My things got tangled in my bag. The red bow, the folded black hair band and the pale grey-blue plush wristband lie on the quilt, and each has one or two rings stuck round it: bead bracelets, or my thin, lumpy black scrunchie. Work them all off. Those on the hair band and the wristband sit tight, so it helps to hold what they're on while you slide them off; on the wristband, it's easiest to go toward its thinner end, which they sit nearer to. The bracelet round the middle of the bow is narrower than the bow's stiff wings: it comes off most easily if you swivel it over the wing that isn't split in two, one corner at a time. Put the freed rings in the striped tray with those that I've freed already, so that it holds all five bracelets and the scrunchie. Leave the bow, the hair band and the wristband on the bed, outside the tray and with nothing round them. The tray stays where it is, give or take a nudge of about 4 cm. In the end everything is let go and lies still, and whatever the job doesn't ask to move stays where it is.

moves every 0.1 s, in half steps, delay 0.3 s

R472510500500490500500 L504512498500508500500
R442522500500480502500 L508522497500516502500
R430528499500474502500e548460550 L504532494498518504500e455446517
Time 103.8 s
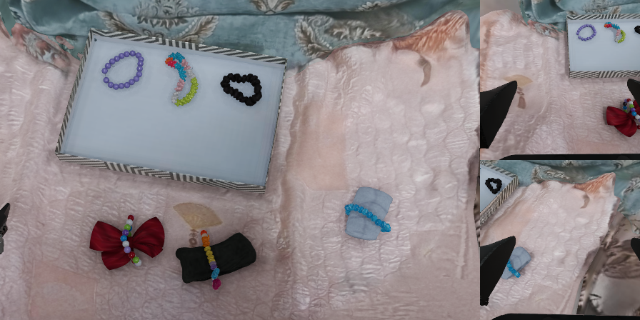C568 R589703330474560576595501532099e633656186 L425703320516558580598499481098e399659171

R460520497498486500500e547454540 L500522496498510502500e459450515
R462524495496486498500 L500524496496510502500
R440526495498478502500 L508526497498514502500
R430528497500474502500 L506530496498518504500
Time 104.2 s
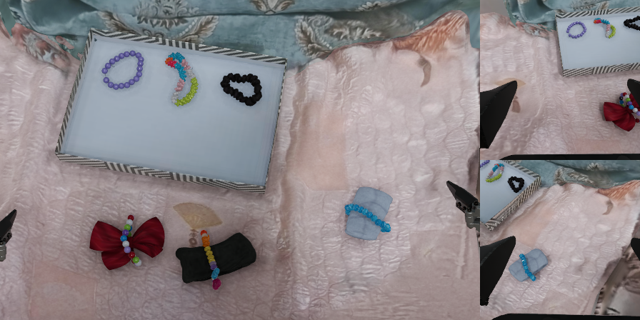C568 R579706330464559572590502543099e638653191 L426707320523558578596500472098e395654173

R462520499500486500500e525478544 L502520496498510502500e477472516
R460518499498486500500e522478548 L498518498498510502500e479474518
R442524498498478500500 L506524496498516502500
R430528497500476502500 L504532496498518504500
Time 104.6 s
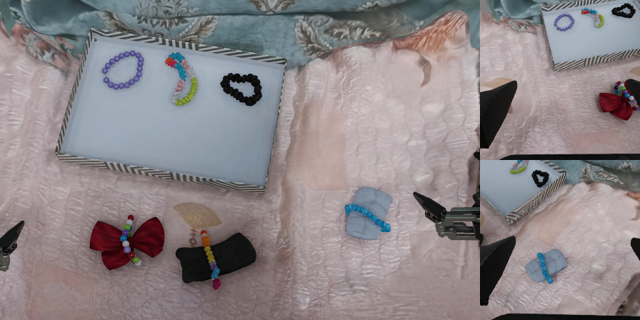C568 R568711329454559566583503555099e642650200 L428711319530559575593501462098e390649176

R462518499500486500500 L500520498500510502500
R460518499500486502500 L500518498500510502500
R442524500500478502500 L508524497500516502500
R432528499498476502500e488534551 L506530496498518504500
